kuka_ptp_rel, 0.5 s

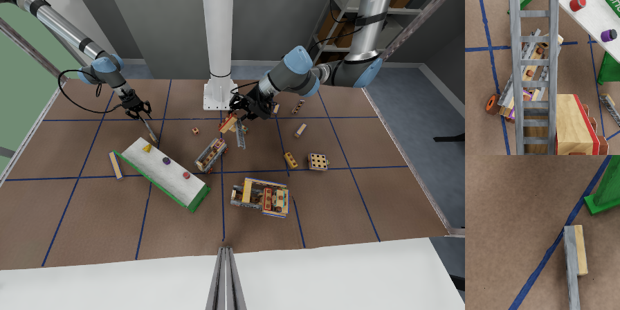R joints 19 -118 119 -33 92 45, 266 -457 88, 23 20 -95, 54 -84 -4, 41. L joints -45 -125 -107 -115 -134 -71, 438 62 307, -3 -57 -82, -16 -81 56, 63. Camera 857 1 809, -41 7 -91, 6 100 5

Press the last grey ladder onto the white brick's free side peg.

R: PTP_REL {A1 -0.40, A2 -0.94, A3 -0.95, A4 1.18, A5 -0.30, A6 -0.04}
L: GRIP(22.9)
